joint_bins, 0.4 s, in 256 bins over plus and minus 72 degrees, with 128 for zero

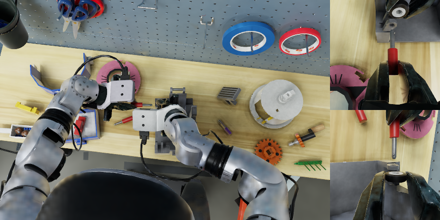R joints -52 -24 72 3 -9 47 19, 284 19 78, 42 40 -81, 86 12 50, 23. L joints -44 29 -28 54 2 -12 -62, 285 89 62, 7 -66 -75, -99 -12 1, 11. Camera 105 -19 811, 23 3 -97, 14 -99 0

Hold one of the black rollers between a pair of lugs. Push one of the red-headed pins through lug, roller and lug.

128 131 128 137 128 121 127 0 128 128 128 128 128 128 128 0
